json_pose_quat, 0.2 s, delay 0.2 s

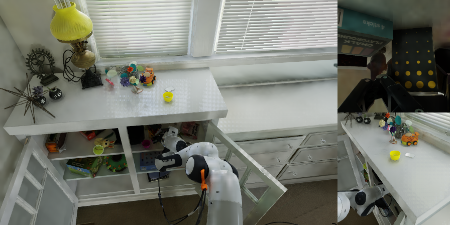R 840 -104 -327, 83 12 -55, -15 99 0, 61. Camera -16 192 793, 64 -29 -71, -41 -91 1
{"arm": {"position": [0.840, -0.104, -0.327], "rotation": [0.473, -0.065, 0.878, 0.033], "gripper": 0.061}}

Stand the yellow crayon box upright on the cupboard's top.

{"arm": {"position": [0.843, -0.107, -0.333], "rotation": [0.475, -0.062, 0.877, 0.034], "gripper": 0.020}}
